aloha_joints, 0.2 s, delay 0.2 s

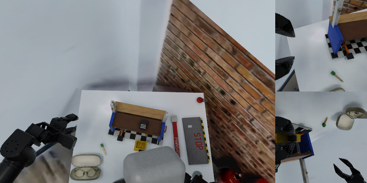R joints 44 -14 4 -123 75 -43 8, 223 10 114, 56 79 -24, 39 1 92, 16. L joints -95 113 -104 -134 -6 -4 -51, 350 350 225, 40 -29 -87, -80 35 -49, 47. Camera 75 47 1248, 41 -1 -91, 1 -100 2
[-1.654, 1.966, -1.813, -2.331, -0.097, -0.062, -0.890, 0.51, 0.766, -0.240, 0.063, -2.139, 1.304, -0.756, 0.138, 0.17]

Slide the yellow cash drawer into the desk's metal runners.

[-1.654, 1.966, -1.813, -2.331, -0.097, -0.062, -0.890, 0.52, 0.683, -0.209, 0.300, -2.075, 1.623, -0.551, -0.102, 0.00]
